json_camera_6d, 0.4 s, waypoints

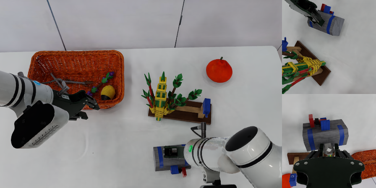R 84 146 670, -22 19 96, -98 -4 -22, 23. L -127 39 634, 47 22 85, -76 59 27, 33. Camera 764, 0 -50 -87
{"right": {"position": [0.084, 0.146, 0.670], "rotation": [-0.001, 0.982, -0.190, -0.975, -0.043, -0.216], "gripper": 0.023}, "left": {"position": [-0.127, 0.039, 0.634], "rotation": [0.447, 0.777, -0.443, -0.759, 0.591, 0.271], "gripper": 0.033}}

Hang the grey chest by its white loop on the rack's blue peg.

{"right": {"position": [0.130, 0.128, 0.666], "rotation": [-0.113, 0.976, -0.184, -0.977, -0.143, -0.159], "gripper": 0.000}, "left": {"position": [-0.127, 0.039, 0.634], "rotation": [0.447, 0.778, -0.442, -0.760, 0.591, 0.272], "gripper": 0.033}}
